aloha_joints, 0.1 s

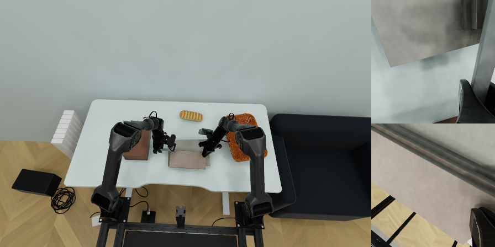R joints 14 134 -78 36 61 -29, 298 -108 76, -41 41 -82, 21 -83 -52, 0. L joints -23 133 -80 -6 49 78, 327 137 52, -20 -6 -98, -97 15 19, 14. Camera -159 -10 1138, 52 1 -85, 4 -100 1
[-0.400, 2.328, -1.389, -0.110, 0.858, 1.360, 0.14, 0.241, 2.335, -1.361, 0.621, 1.067, -0.498, 0.00]

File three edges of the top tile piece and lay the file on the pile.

[-0.416, 2.318, -1.361, -0.081, 0.851, 1.335, 0.07, 0.244, 2.336, -1.356, 0.622, 1.035, -0.500, 0.00]
